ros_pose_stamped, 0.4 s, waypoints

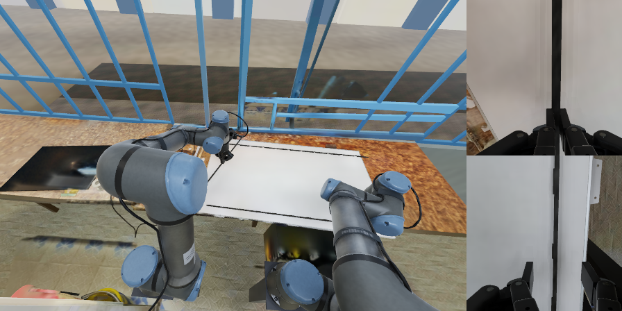R 254 -531 126, 0 -3 -100, -100 5 0, 49. L 538 54 103, 0 -2 -100, -43 -90 2, 7. Camera -80 -30 899, 64 3 -77, 8 -100 3
right_pose: {position: {x: 0.2538, y: -0.5308, z: 0.1257}, orientation: {x: 0.689, y: -0.725, z: 0.010, w: 0.011}}
right_gripper: {position: 0.0491}
left_pose: {position: {x: 0.5380, y: 0.0536, z: 0.1027}, orientation: {x: 0.975, y: -0.221, z: 0.001, w: 0.010}}
left_gripper: {position: 0.0074}

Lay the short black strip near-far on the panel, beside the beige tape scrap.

right_pose: {position: {x: 0.2538, y: -0.5311, z: 0.1256}, orientation: {x: 0.689, y: -0.725, z: 0.010, w: 0.011}}
right_gripper: {position: 0.0496}
left_pose: {position: {x: 0.5044, y: 0.1136, z: 0.0936}, orientation: {x: 0.999, y: -0.033, z: 0.001, w: 0.012}}
left_gripper: {position: 0.0000}
